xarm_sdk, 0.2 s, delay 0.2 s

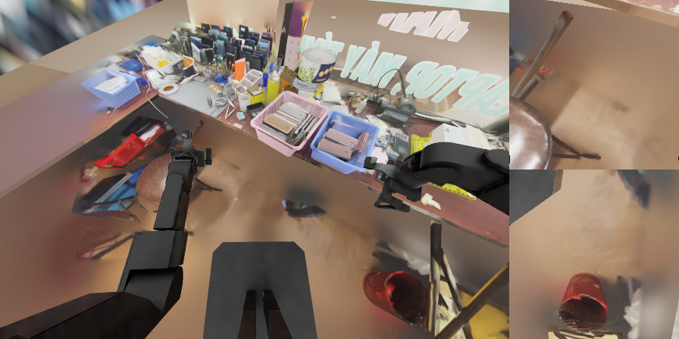R 388 -368 204, 0 0 -100, 84 -54 0, 99. L 606 270 131, 84 9 -54, 3 -99 -11, 99. Base. Camera 218 24 639, 50 0 -87, -1 -100 0
right.set_servo_cartesian([387.7, -368.0, 204.0, 180.0, 0.3, 57.2])
right.set_gripper_position(843)
left.set_servo_cartesian([606.3, 269.5, 131.1, -168.1, -56.8, -8.1])
left.set_gripper_position(844)
base.move(0.0, 0.0, 0.0)

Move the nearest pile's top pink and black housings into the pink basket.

right.set_servo_cartesian([387.6, -368.1, 203.8, 179.9, 0.4, 57.2])
base.move(18.9, -4.8, 1.0)
